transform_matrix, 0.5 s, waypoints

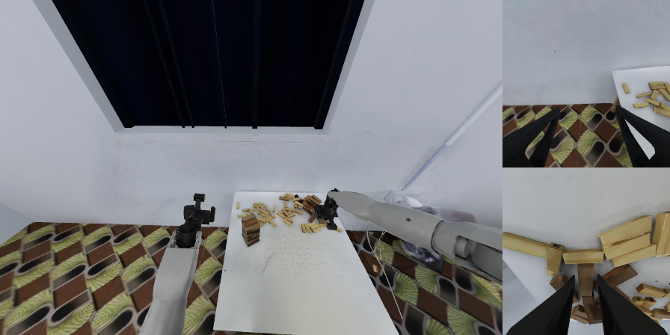R 636 -351 20, 10 -1 -99, 9 100 0, 34. L 581 303 187, 89 8 -46, 1 -99 -15, 89. Base. Camera 154 61 769, 79 1 -61, 1 -100 0
right matrix: -0.991 0.091 0.100 0.636 0.091 0.996 -0.010 -0.351 -0.100 -0.001 -0.995 0.020; gripper: 0.034
left matrix: 0.462 0.009 0.887 0.581 -0.128 -0.989 0.077 0.303 0.877 -0.150 -0.456 0.187; gripper: 0.089
base: 0.000 0.000 0.000

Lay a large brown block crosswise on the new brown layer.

right matrix: -0.990 0.100 0.096 0.630 0.099 0.995 -0.017 -0.358 -0.097 -0.007 -0.995 0.021; gripper: 0.000
left matrix: 0.459 0.010 0.888 0.581 -0.127 -0.989 0.077 0.302 0.879 -0.148 -0.453 0.186
